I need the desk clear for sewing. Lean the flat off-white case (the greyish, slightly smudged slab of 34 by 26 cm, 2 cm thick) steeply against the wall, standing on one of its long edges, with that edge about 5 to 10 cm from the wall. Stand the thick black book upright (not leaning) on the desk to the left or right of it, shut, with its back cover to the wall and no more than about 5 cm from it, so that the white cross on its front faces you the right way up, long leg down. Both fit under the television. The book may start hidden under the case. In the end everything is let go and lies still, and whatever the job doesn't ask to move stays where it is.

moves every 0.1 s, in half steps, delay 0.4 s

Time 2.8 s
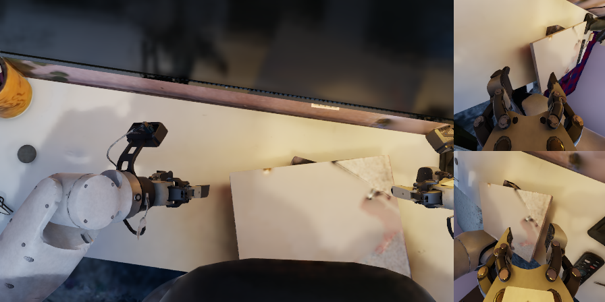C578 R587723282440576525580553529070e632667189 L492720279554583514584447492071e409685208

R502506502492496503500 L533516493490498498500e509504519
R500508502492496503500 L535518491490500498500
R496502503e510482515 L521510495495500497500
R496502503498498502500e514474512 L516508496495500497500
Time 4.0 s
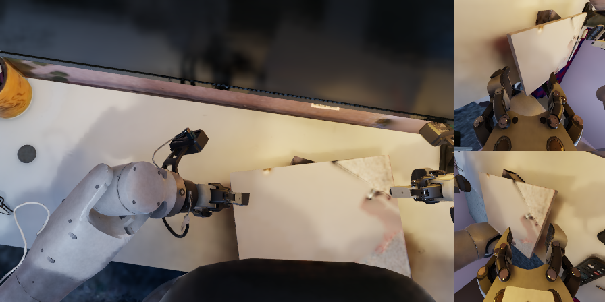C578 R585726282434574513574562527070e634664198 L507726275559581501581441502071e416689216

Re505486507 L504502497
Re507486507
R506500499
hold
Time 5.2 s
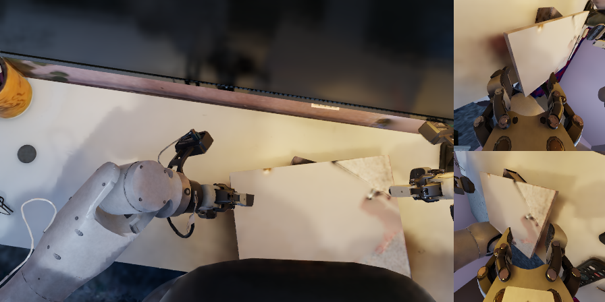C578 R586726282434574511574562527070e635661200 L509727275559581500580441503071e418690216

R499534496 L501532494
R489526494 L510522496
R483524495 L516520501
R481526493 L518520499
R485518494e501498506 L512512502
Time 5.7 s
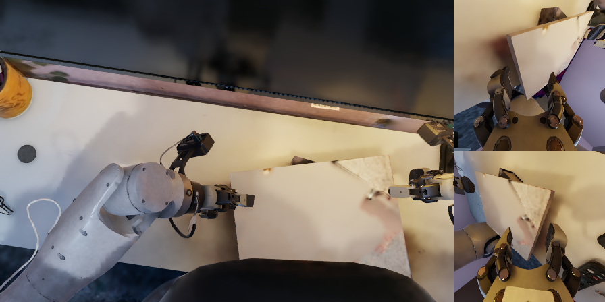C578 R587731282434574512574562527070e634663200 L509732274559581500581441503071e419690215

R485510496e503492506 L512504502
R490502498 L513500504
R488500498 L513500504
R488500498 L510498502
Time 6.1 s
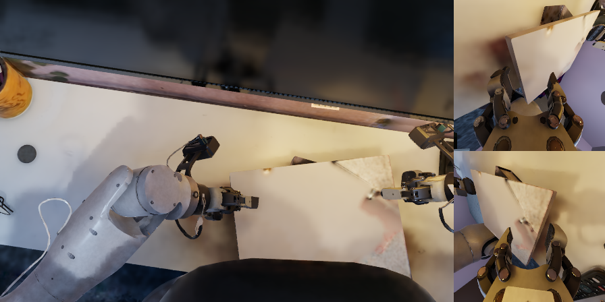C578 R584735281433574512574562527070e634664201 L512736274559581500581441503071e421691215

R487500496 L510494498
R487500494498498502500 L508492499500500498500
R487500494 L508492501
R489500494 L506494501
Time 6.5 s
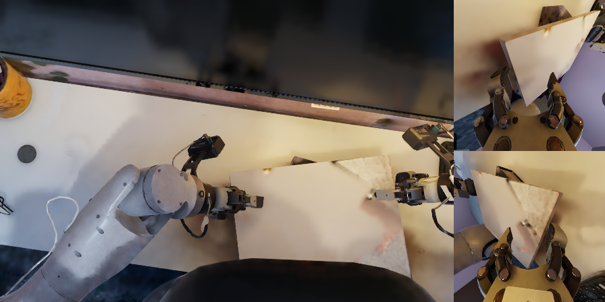C578 R581735281434574512574562527070e634664201 L515736275559581500581441503071e422692216

R489500494 L506494501
R489500494 L504494501
R489500494 L504494501
R489500494 L504494501
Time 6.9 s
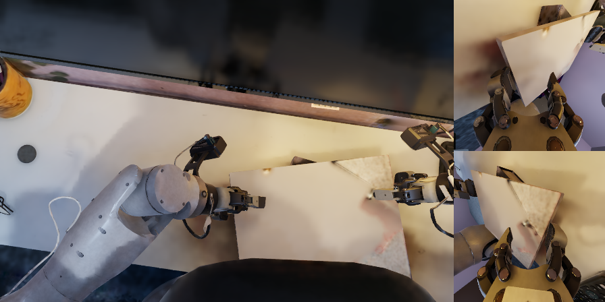C578 R581735281434574512574562527071e634663200 L515736275559581499581441504072e423692216

R489500494 L506494501
R489500494 L506494501
R489500494 L504494501
R472496492499496506500 L516486500501502494500
R458492490499496508500 L526478496501504492500
R459478486507498509500 L526466498509506493500
R463466483514500512500 L524454500517508495500
R466450475520502513500 L522436501528512496500
R467438471526504514500 L523426503536514494500
R468436464528504512500 L523424505540514494500e491496493
R468442461526504510506 L523426503538514494506e493498493
R468446461524500510500 L522428501535514492500
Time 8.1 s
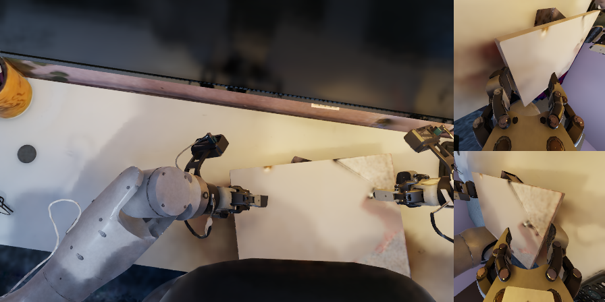C578 R581730281434572522575560529074e637654197 L515732276558581506581442496075e422692216

R468448461522498509500 L523430503537514492500
R466450467524500508500 L523434505537514492500
R464446475528500510500 L521436505537514492500
R465444483528500510500 L521438505537514490500
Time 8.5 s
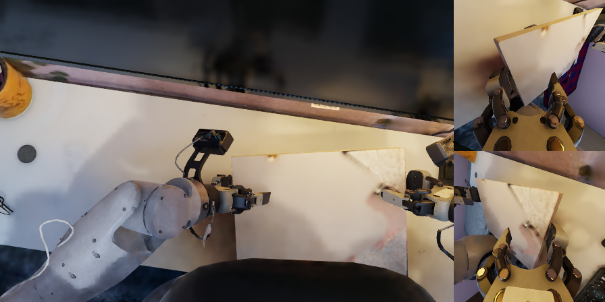C578 R582717280435561546576553537074e641627195 L516719280559577525581447474075e418690215

R466446487530500508500 L523440503535514491500
R467450493531500507500 L523446503535514491500
R467452497531500507500 L523448505537512490500
R468454501531498507500 L523454503535512491500
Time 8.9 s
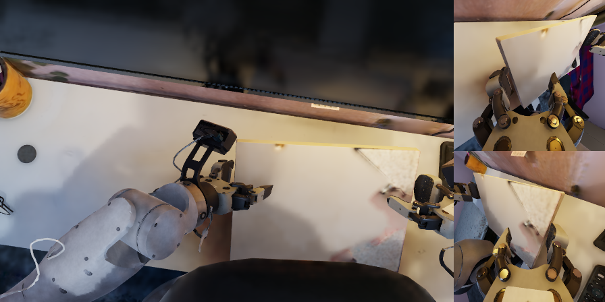C578 R582709278437551559578547542074e640613197 L516710285561569539579454459075e415688215

R470456503531498505500 L525456502535512489500
R467460507531498505500 L521460505535512489500e493498481
R461460510531496505500 L515464506535510491500
R434462516528494508500 L487468510529508489500
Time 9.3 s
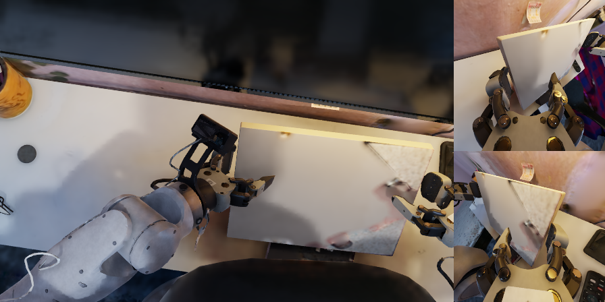C578 R582702280440537571580535549074e639610196 L517701290565555553575465445075e412687213

R412466522524492508500 L465470511525508490500
R414468517518490509500 L465478509517506493500
R411468514515490508500 L462482506513506494500
R405468515513492506500 L456480505511506492500
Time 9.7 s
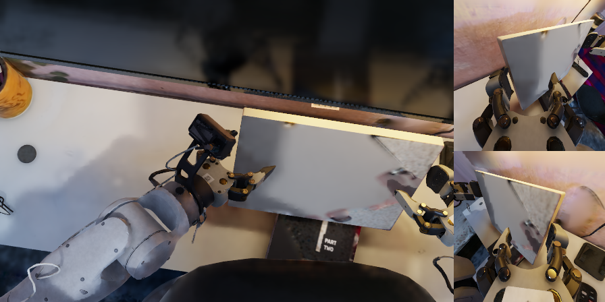C578 R581697283443523579582523552074e640615195 L516695295569537562572476435075e408684210

R405468513512492510500 L458482504511506494500e472474478
R407466511512490510500 L458482503509506495500e476474477
R401468511511490508500 L454482503509506495500
R406466509509492509500 L460480502507506495500
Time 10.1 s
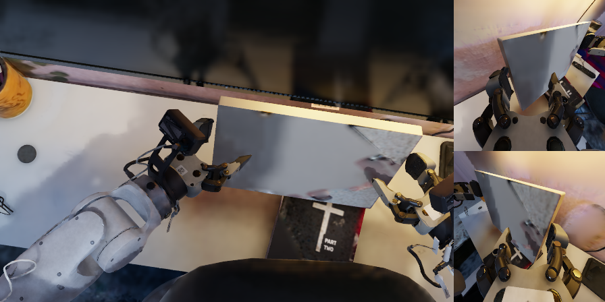C578 R569695288442517580582518555074e642627194 L504693300569529566572481433075e400678206

R408464508509492509500 L460482500507506495500
R403464511509492509500 L456482501507508495500
R408464508510492511500 L462484500505508495500
R408462506510492511500 L460484500505508495500
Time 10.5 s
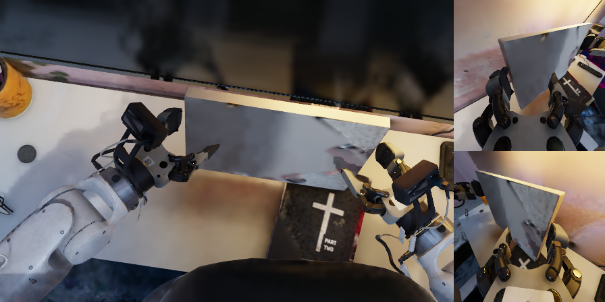C578 R556694292441513580581516557074e641641193 L491692304569525568572485433075e394672203

R404466507507492509500e459596506 L455484499505508495500
R410466504507492509500e457588507 L461486498505508495500e490482485
R412468506505492509500 L463486498505508495500e494488487
R408472506505492507500 L459486498505508495500
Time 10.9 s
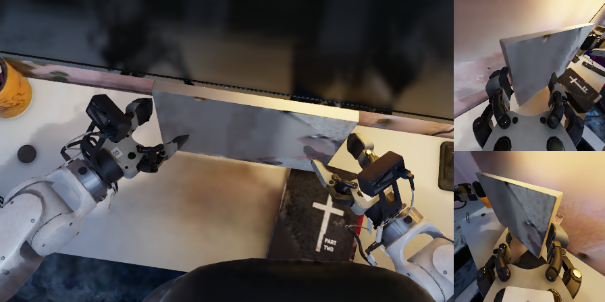C578 R544692295441511580581514557074e637657194 L479691307569521569572487432075e390666201

R412470506505492509500 L465484497503508495500
R412474504505492509500 L464488500503508495500
R408478504505492507500 L460490500503508495500
R411478502503492508500 L464490500503508495500
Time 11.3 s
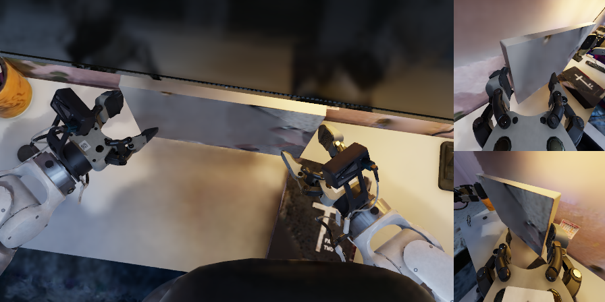C578 R530691299440509580580513558074e629671197 L465690311569518570572488432075e387661199

R413492501501492508500e439552522 L467504499501508496500
R417506501501492508500e438550518 L471518498501508496500e508518501
R420512496499490508500 L478522499501508496500e510522502
R442500491501490508500 L497506496501508494500
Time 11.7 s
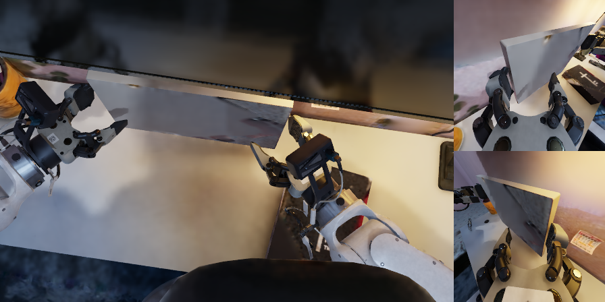C578 R518691302440508580580513559074e620682202 L453690314569517571572489432075e386659199

R452498489501490506500 L507504495501508494500
R456504489501492506500 L511510490501508494500
R454506489501492506500 L511514490501508496500
R458500488501492506500 L515508490501508496500
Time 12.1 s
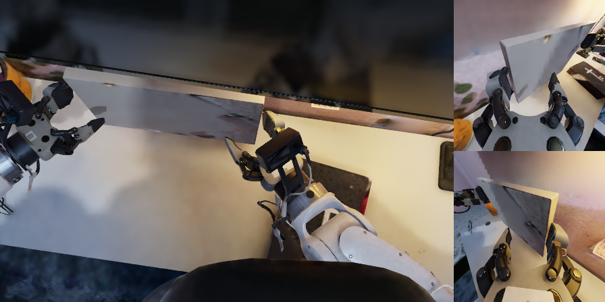C578 R509696305439508579579515559074e611689206 L443696316569517571572489432075e387661199

R460496488503490506500 L517504491501508494500
R461492486503490506500 L519500489501508494500
R463490485503492506500 L521498489501508496500
R465488485503492506500 L522498488501508496500
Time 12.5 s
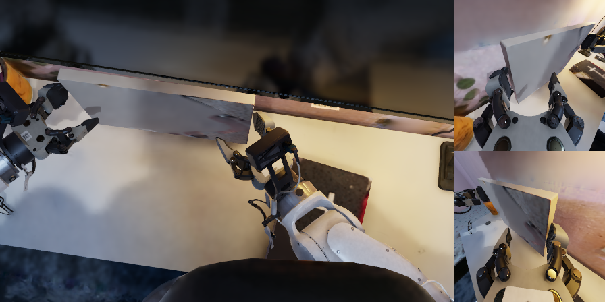C578 R506700306440509579579516559074e608691206 L441700317569517571573489432075e387662200

R466488487501492506500 L522498488501508494500e496494511
R464490487501492506500 L522498488501508494500e494492513
R465488485503492508500 L522498488501510496500
R467484483503492506500 L524494488501510496500
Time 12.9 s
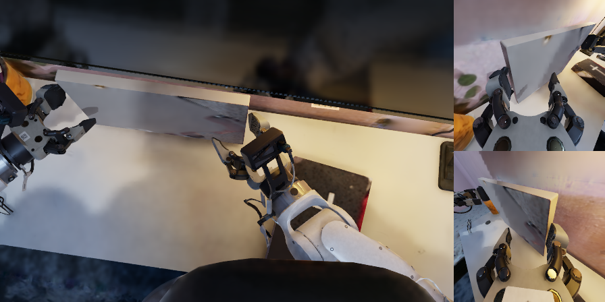C578 R504702306439508579579517559074e606692207 L439702317568516571573489432075e388663201

R469480483503492506500 L526490488501508496500
R469480483501492506500 L528488487501508496500
R471480482503492506500 L528488487501508496500
R471480484503492506500 L528488487501508496500
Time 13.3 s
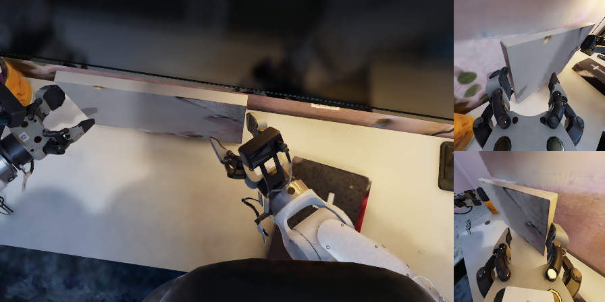C578 R504703306439508579579517559074e606692207 L438704318569516571572489432075e387662202

R471480484503492506500 L528488487501508496500
R471480484503492506500 L528488487501508496500
R471480484503492506500 L528488487501508496500
R469482485501492506500 L528490487499508496500
R468486487501490506500 L526492488499508496500
R468494487501490506500 L526500488501508496500
R469498485501492506500 L528506487501508496500
R472496488501492506500 L529506489497508494500
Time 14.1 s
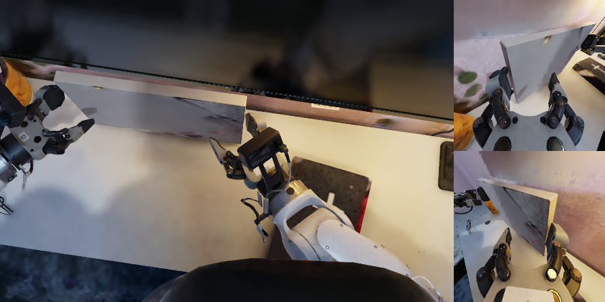C578 R503703306439508579579517559074e605692207 L438704318569516571573489432075e388663202

R472494492499492504500 L530502495497508496500e498498514
R475490506497492505500 L532498509495508497500e500500526
R474488514495492507500 L535498515493510497500
R473490508497492507500 L531498507495510497500
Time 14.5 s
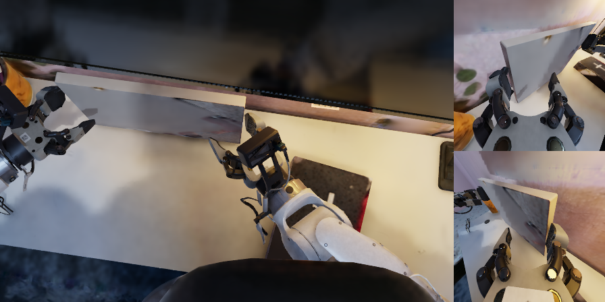C578 R503706307439509579579517559074e605692208 L438706318568517571573488433075e388664204

R472490504497492505500 L533498503497510496500
R474490502497492505500 L533500503495508497500
R474490500497490505500 L533500503495508497500
R471490498499490504500 L534498499497510496500
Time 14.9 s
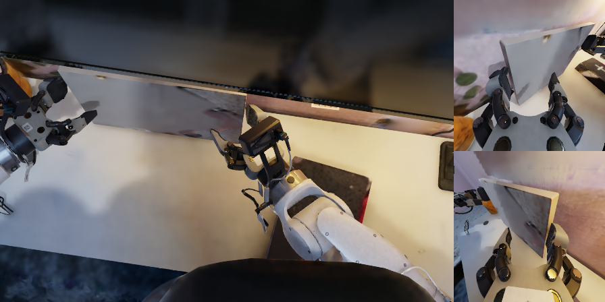C578 R504706312439510578578520559074e604692210 L439706324568519571573487433075e389664208

R471490494499492504500 L534498495497510496500
R470490492499492504500 L533498493497508494500e498494514
R470490492499492504500 L533498493497508494500e498494514
R471490494497492507500 L533500493497510496500
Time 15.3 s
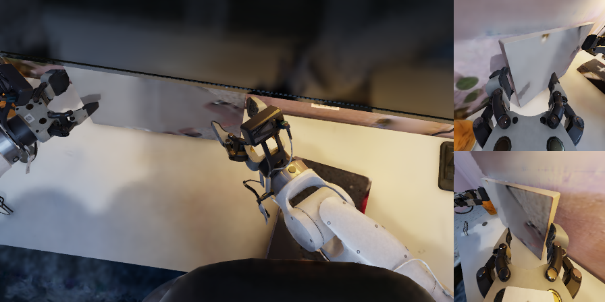C578 R504706315438511578578520559074e603692212 L439707327568520570573486433075e389665210

R470490492497492507500 L533500493497510496500
R470490488499492504500 L533498489499510496500
R469488485501492504500 L532498485499510496500
R469488483501492504500 L532498483499510496500
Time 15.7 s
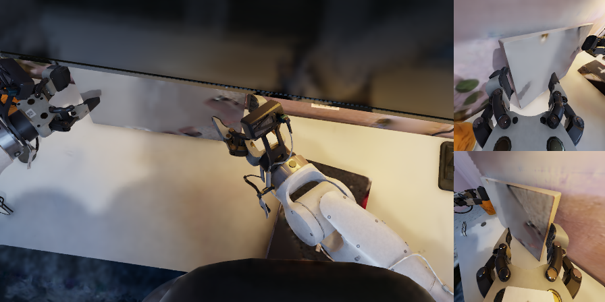C578 R505706318439512578578522558074e602692213 L439707329568521570573485434075e389665213

R469488483501492504500 L532498483499510496500
R469488483501492504500 L532496483499510496500
R469488483501492504500 L532496483499508494500
R469488483501492504500 L532498483499508494500
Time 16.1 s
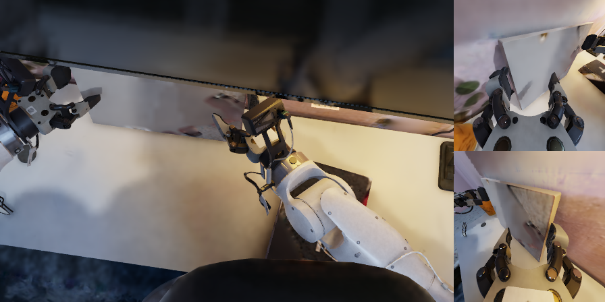C578 R505706318439513578578522558074e602692214 L439707330568521570573485433075e390665213

R469488483501492504500 L532498483499508496500
R469488483501492504500 L532496483499510496500
R469488483501492506500 L532496483499510496500
R487494492500496502500 L515498492500506498500
R502500500500500500500 L498500500500500500500
R511498494 L490500498
R519496489 L481498495
R527498478494502501500 L494498475492504501500
R527502467490502502500 L514496457486504504500
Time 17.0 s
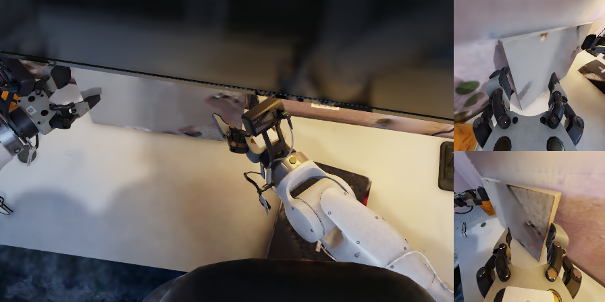C578 R505706318439513578578522558073e603692213 L439707330568521570573485433074e389665213

R529504465488502502500 L537498452484506504514
R536508468488504502500 L548502456484506504500
R538508470488504502500 L550502460484506504495
R536512470488504500500 L552500457484508504487
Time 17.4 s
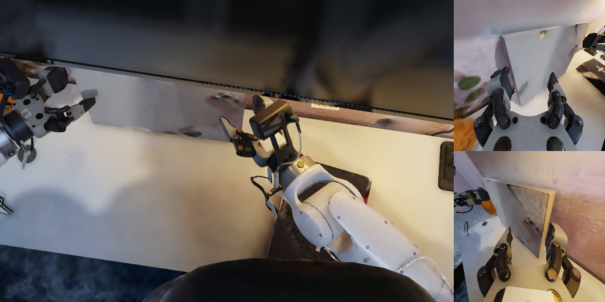C578 R509706313438515577578525557071e607691210 L440707324569526567572482433073e387661211

R538512472488504500500 L553502461484508504491
R538512472488502502500 L555504463484506504500
R538512474488502502500e521486464 L555504463484506504500
R538512474488502502500e519486465 L555504463484508504500
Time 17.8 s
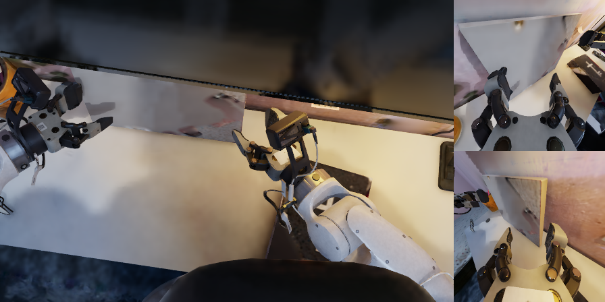C578 R515707308440520577579530554071e612688205 L448708317570534562571477433072e384656209

R538512474488504502500 L555504465484508504500
R538514474488504500500 L558500469484506502500
R538514474488504500500 L558500469484506502500
R539514476488502502500 L558502469486506502500
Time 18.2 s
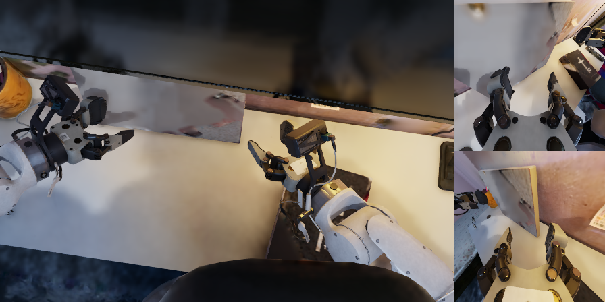C578 R522708303440525576579536550071e617685199 L459710310571544555569472433071e383654210

R541514475488502502500 L558502471486506502500
R541514475488504500500 L560502470484506502500
R539512476488504500500 L560500472486506502500e522540511
R539512476488502502500 L560500472486508502500e526542512
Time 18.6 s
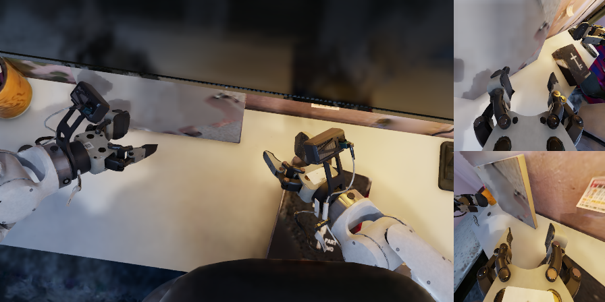C578 R530711299441530575579541545071e622680194 L470711304571552547568466435071e385656211

R539514478490502502500 L561502474486506502500
R541516477490502500500e519470477 L561502476486506502500
R539516476488502500500e517470477 L561502474484506502500
R539516476488504500500 L559502475484506502500
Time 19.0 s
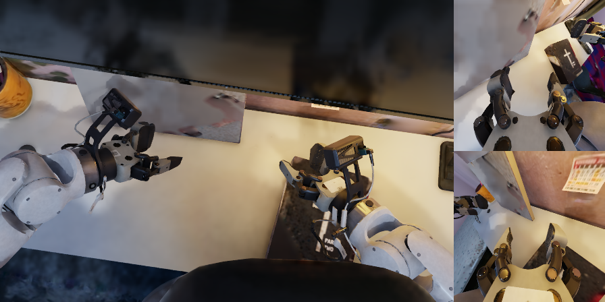C578 R537713294442535573579546540071e627674190 L481714298571560537566461436071e388663213

R536516474488502500500 L561502476486508502500
R537516476488502502500 L561504476486506502500
R539516478488502502500 L559506479486506504500
R541516475488502500500 L559508477484506504500
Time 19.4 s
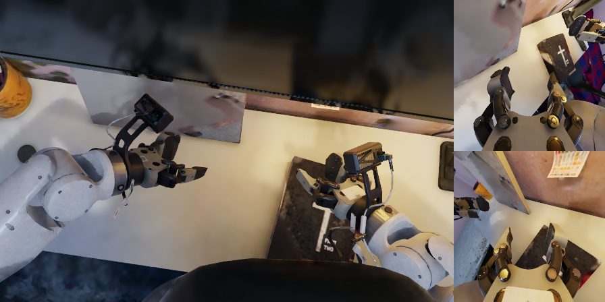C578 R545716290443541572580549535071e631668187 L492715293570566528566455439071e394670218

R541518475488502500500 L560508481484506502500e551536528
R539518476488502500500 L560510483486506502500e553536526
R539520478488502500500 L560510483486506502500
R539518478488502500500 L560510481484506504500
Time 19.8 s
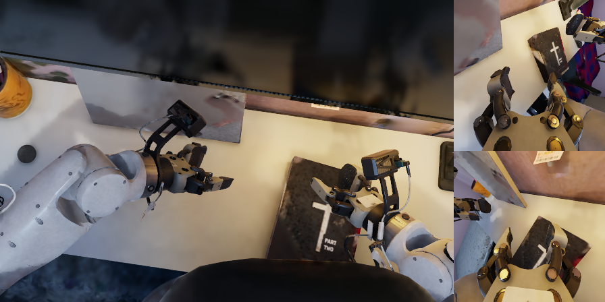C578 R552718286444545569579554530071e635659186 L504718288569570517565451442071e402676224

R539520478488502500500 L559514487484506504500
R539522476488502498500 L559514491484506502500
R539522476488502498500 L557518491484506504500
R537522476488500500500 L559516491486506504500
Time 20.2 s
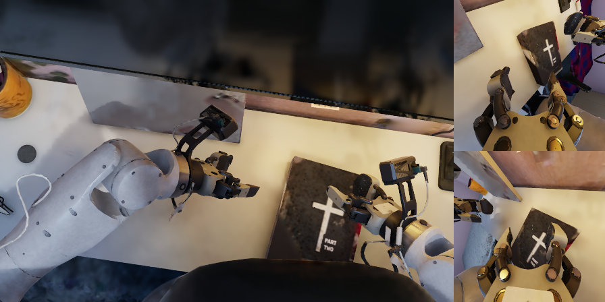C578 R560721282444550566578558523071e639648188 L518721284567574505564445446071e414683230

R524516484492500499500 L536508494492504501500
R520518487494500499500 L525512506492502501500
R518520485492502501500 L524520512490502504500
R520522487492502499500 L526518512490504504500
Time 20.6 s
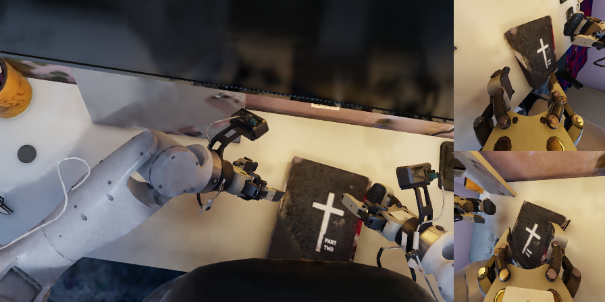C578 R567724279444554563578560518071e641639191 L528725282565576495564442449071e422685236

R516516487494500499500 L522514511492504501500
R512514488494500501500 L518512509494502501500
R511512490 L513510508494502501500
R507510493496500501500 L511506506
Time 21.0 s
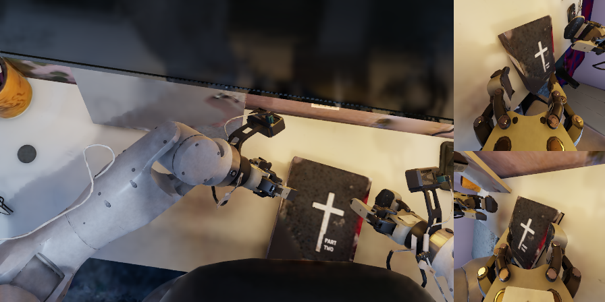C578 R571728277445557561578561514071e642635194 L533729284564576489564440452071e430686240

R507510493496500501500 L509504507496500501500
R505510493496500501500 L509506503e507490517
R505510493496502499500 L509506505496502501500e505488519
R505508493e500492510 L505508505
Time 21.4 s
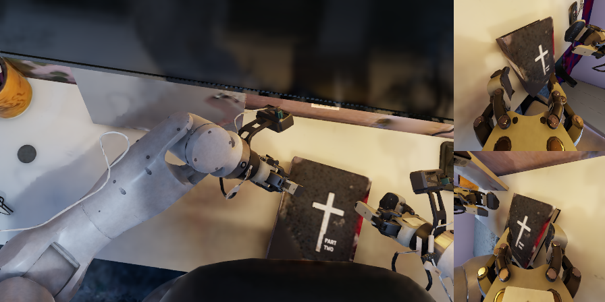C578 R573729276445558560578561513071e642634195 L536731285563576485564439453071e434685244

R503506493e500492510 L505502505
R501504494
R499502496
hold
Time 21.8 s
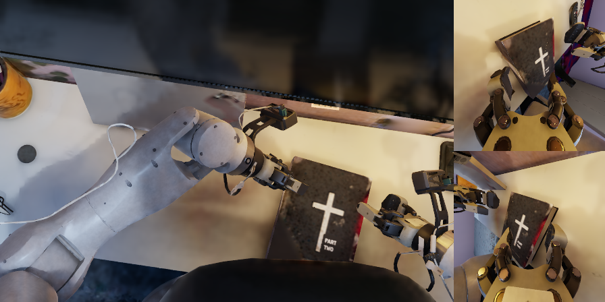C578 R574731275446559560578561511071e642633195 L538732286563576483564438454071e436684245

hold
hold
hold
hold
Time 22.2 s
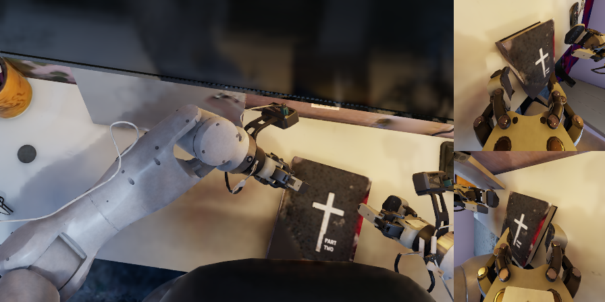C578 R574731275445559559578561511071e642633195 L538732286563576483563438454071e436684246

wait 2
R500520500 L500520500
R500538500 L500538500
R500546502499504504500 L499550496
R497540509501504504500 L501550496
R495522509 L499532496
R487518508 L507524495
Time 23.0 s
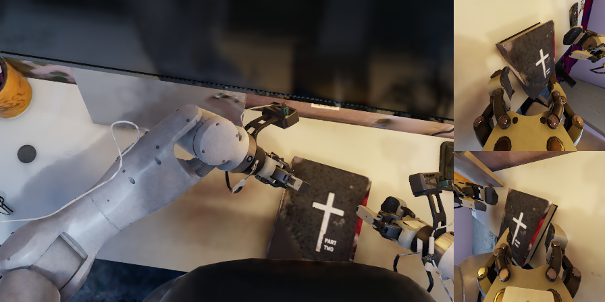C578 R574735273445561557579560512071e641639191 L538735287563576484563438454071e437684246

R483520509 L516522496
R483520507 L515524492
R489510508 L507514495
R489504506 L509506495
